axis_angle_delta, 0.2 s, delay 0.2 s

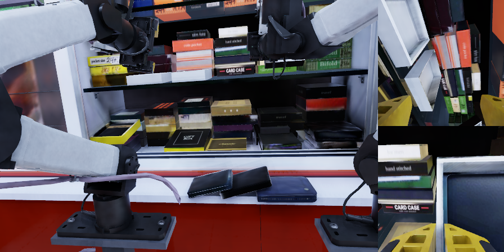R 337 -82 297, 100 -1 5, -1 -100 -1, 6. L 242 199 307, 98 -12 -16, 13 -19 97, 62. Camera -409 8 257, 96 17 -21, 15 -99 -8

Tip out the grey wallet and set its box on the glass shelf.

right position: -5.5 1.2 -0.8; rotation: -0.43 0.21 0.88 13.5; gripper: 0.3
left position: -1.2 -4.1 -1.4; rotation: 0.34 0.34 -0.88 20.9; gripper: 6.2
